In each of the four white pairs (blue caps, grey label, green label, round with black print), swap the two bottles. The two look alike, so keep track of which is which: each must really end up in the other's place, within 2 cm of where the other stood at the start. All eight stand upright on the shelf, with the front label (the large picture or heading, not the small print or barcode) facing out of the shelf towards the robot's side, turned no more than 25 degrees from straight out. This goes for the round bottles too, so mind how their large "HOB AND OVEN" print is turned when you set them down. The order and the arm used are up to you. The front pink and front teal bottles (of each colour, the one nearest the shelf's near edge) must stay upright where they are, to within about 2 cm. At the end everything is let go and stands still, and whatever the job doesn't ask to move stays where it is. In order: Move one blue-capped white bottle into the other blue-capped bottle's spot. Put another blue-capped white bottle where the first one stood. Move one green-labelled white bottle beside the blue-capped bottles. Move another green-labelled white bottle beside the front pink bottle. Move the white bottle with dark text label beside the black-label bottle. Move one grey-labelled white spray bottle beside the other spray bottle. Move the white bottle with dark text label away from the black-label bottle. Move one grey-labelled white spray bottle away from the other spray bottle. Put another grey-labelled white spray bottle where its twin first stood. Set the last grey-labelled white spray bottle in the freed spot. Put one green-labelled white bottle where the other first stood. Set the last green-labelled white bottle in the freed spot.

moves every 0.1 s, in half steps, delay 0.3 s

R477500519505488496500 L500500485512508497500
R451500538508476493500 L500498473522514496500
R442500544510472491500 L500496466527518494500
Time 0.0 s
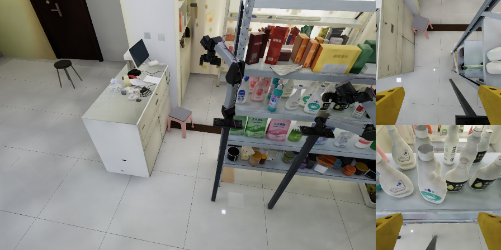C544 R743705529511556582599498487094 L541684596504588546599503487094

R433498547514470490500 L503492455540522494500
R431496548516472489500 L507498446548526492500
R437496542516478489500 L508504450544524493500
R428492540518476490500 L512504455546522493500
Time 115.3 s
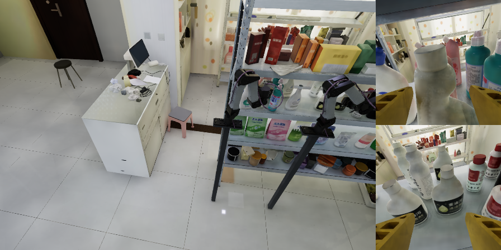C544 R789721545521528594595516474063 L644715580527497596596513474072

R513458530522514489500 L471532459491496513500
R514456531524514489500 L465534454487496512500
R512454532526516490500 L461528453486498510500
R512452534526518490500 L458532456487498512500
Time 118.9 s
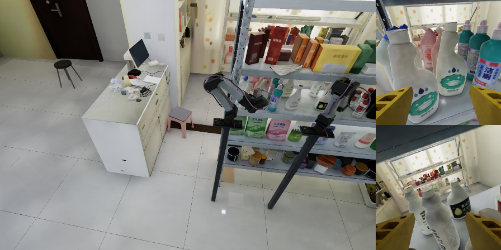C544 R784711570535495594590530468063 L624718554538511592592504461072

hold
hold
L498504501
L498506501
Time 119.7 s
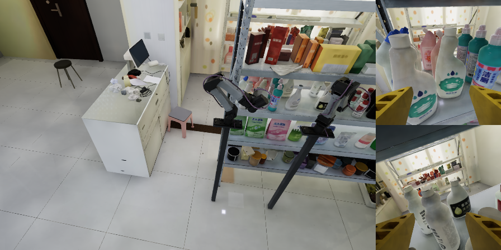C544 R784712570535495594590530468063 L625716554539509592592502461072

hold
hold
R515486523502514491500
R530472543503528480500
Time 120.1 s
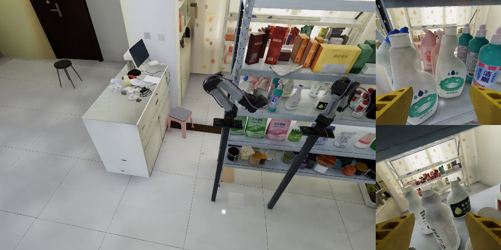C544 R784712570535495594590530468063 L625716554539509592592502461072

R530474539503528482500
R534492536495532485500
R527506536490532486500
R521508542488528487500
R518514540484524488500
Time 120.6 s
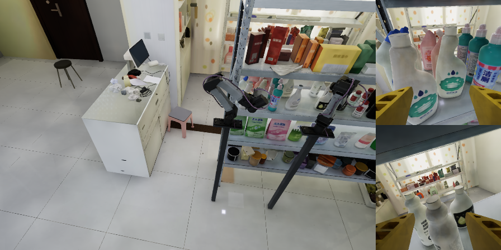C544 R784708577540492591590525463063 L625716554539509592592502461072

R524520526483524491500
R523522522481524491500
R523526520479522492500
R521528521477520492500
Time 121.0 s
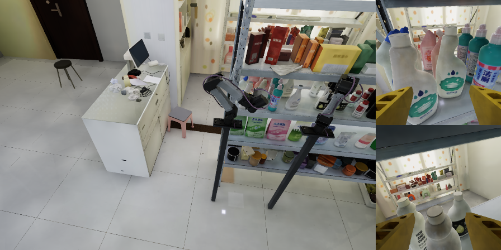C544 R784706585546492589588517456063 L625716554539509592592502461072

R520528513479516494500
R517530509479516494500
R515530510480514496500
R514528512480512496500
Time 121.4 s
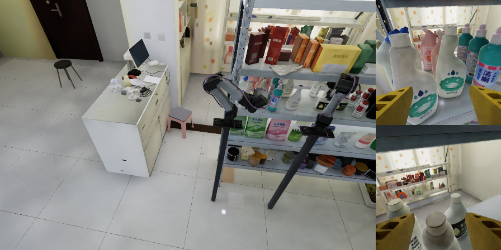C544 R785707589551496586586510449063 L625716554539509592592502461072

R512526513482510495500
R507528510484510496500
R503532512485508498500
R504528507487506500500
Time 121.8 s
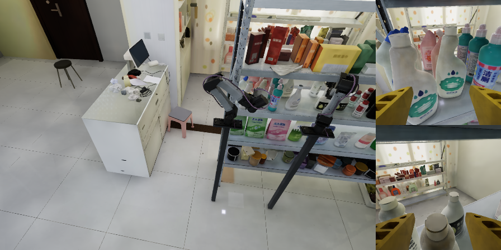C544 R786708591554500584584504446063 L625716554539509592592502461072

R509520503491506498500
R512516499494506500500
R510514499496506499500
R508514500496504499500
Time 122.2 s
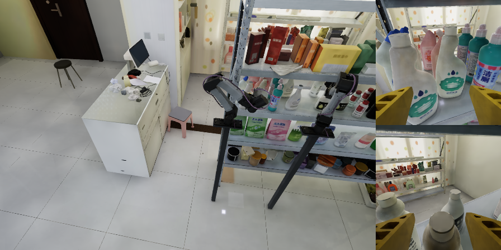C544 R785710593555503583583501445063 L624716554539509592592502461072

R508514500496504499500
R506510500
R504504501
hold
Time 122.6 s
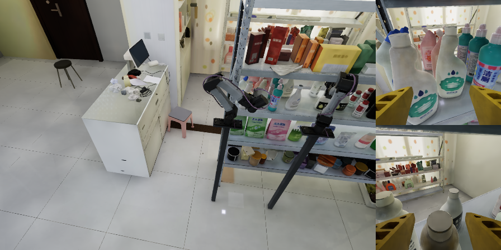C544 R786711593556505582583500444063 L624716554539509592592502461072

hold
hold
R500496500502500499460
R500496500502500499460
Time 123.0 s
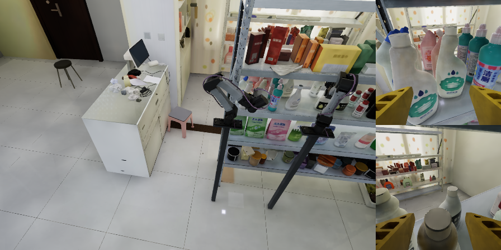C544 R786712593557506582582499443063 L624716554539509592592502461072

R502498499500500500464
R500498500500500500466
R500498500500500500466
R500498500500500500466
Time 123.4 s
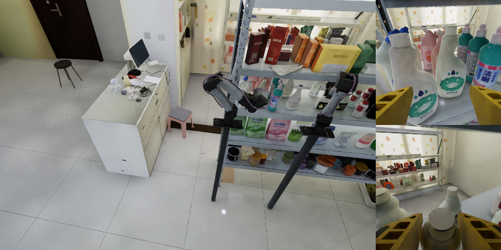C544 R786712593557505582582499443043 L624716554539509592592502461072

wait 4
R500488500
R500476500502500499490
R499476498
R499474496
R499474496
